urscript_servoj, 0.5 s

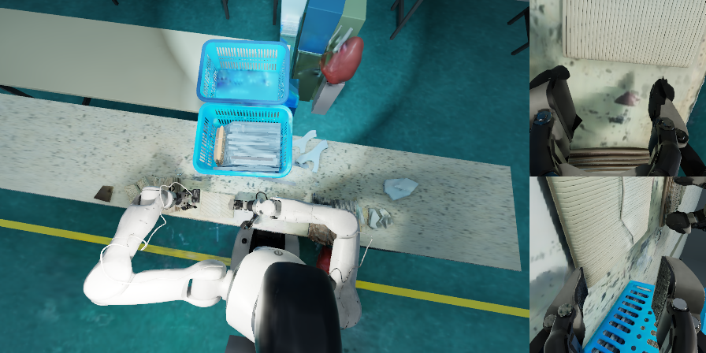R joints 13 -88 -29 -95 -89 -3 -2, 282 254 69, -8 86 -50, -4 50 87, 60. L joints 76 24 -49 -99 65 -54 24, 273 475 57, 7 -39 -92, -98 -18 0, 65. Camera 299 81 1013, 17 3 -98, 15 -99 0
servoj([0.2337, -1.5379, -0.5095, -1.6620, -1.5447, -0.0506, -0.0391]) # right
rq_move(128) # right
servoj([1.3349, 0.4244, -0.8608, -1.7254, 1.1410, -0.9410, 0.4259]) # left
rq_move(117) # left

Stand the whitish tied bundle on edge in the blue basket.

rq_move(127) # right
servoj([1.5106, 0.4665, -0.9162, -1.6941, 1.1995, -0.8310, 0.5743]) # left
rq_move(114) # left
